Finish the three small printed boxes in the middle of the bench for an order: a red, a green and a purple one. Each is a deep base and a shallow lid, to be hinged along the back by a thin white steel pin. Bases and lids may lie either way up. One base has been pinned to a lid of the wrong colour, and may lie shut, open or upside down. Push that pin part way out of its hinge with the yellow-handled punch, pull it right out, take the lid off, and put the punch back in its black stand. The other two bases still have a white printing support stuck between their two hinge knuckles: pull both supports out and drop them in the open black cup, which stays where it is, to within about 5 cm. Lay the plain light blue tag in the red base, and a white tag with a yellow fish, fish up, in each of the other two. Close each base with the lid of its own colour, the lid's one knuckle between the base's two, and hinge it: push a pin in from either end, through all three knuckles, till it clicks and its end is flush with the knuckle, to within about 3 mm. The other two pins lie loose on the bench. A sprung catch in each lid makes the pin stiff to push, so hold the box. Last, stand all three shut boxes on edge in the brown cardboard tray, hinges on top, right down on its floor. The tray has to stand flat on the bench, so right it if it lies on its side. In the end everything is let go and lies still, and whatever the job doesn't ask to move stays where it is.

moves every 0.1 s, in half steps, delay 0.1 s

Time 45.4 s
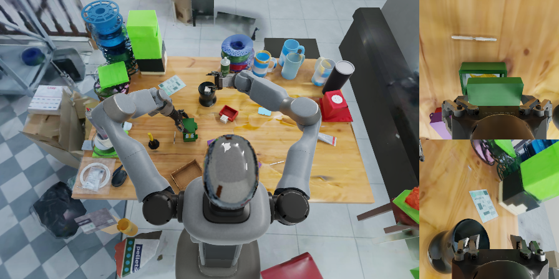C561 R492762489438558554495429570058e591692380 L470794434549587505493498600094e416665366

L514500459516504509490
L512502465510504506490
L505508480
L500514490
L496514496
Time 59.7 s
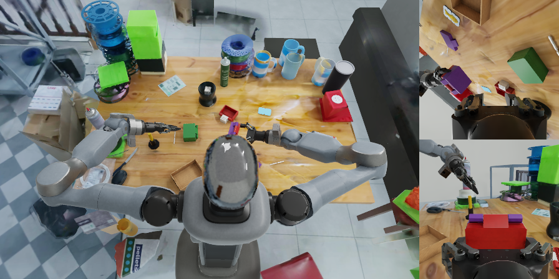C561 R523774410407525525526502596094e642700338 L455764412581551530443553563041e373694308

L384512496532504538500
L381524492528504537500
L381532486524506535500
L391536485520506531500
L403540483515504525500
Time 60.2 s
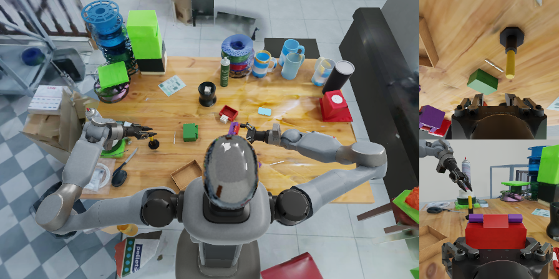C561 R523774410406525525526502596094e641700338 L422770410560568542436509577041e373711289

L435534485509502516500
L461524490504500508500
L484514495
L492510498e498490500
L496506500e498490502
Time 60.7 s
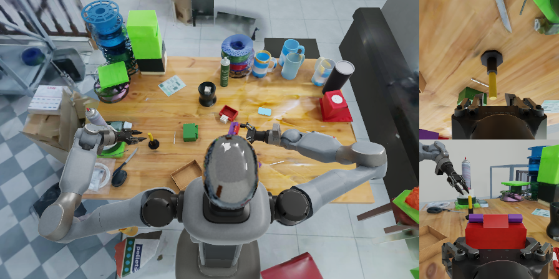C561 R523774410406525525526502596094e641700338 L413774407555570544437500578041e374715283

L496506498
L496506498
L496506498
L498506500
L498506500
L502512502
L508516506
L519528513498502500500
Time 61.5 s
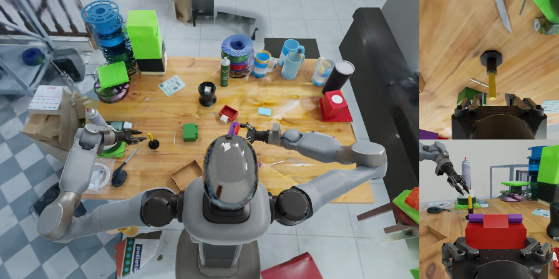C561 R523774410406525525526502596094e641700338 L413776408555571545437500578041e374713285

L529536519
L525542519
L523542517
L515532511
L506526504
